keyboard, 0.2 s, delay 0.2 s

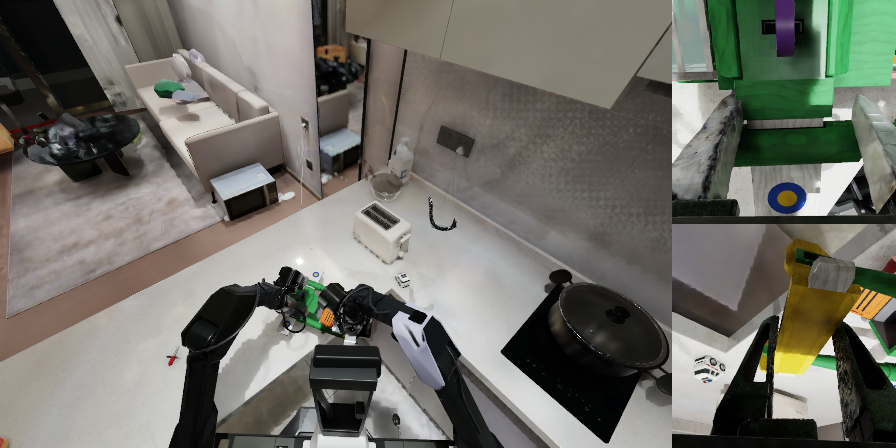R 45 821 357, 3 97 22, -98 -1 19, 30. L -135 885 457, 16 93 33, 90 0 -44, 65. Camera 966, 0 72 70, 100 0 0

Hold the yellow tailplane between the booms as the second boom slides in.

R> x14 L> r7 s3
